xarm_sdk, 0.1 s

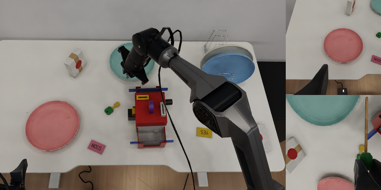R 424 35 167, 12 28 -95, -77 -58 -26, 14. L 86 316 309, 75 3 -66, 2 -100 -2, 100. Camera -2 1 854, 44 -2 -90, -1 -100 2
right.set_servo_cartesian([424.3, 35.3, 166.7, -164.5, 8.3, -50.9])
right.set_gripper_position(118)
left.set_servo_cartesian([85.6, 316.1, 309.3, -178.6, -48.6, 0.4])
left.set_gripper_position(850)

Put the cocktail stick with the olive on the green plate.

right.set_servo_cartesian([447.3, 33.4, 146.7, -163.0, -0.4, -41.2])
right.set_gripper_position(49)
left.set_servo_cartesian([85.6, 316.0, 309.4, -178.7, -48.6, 0.4])
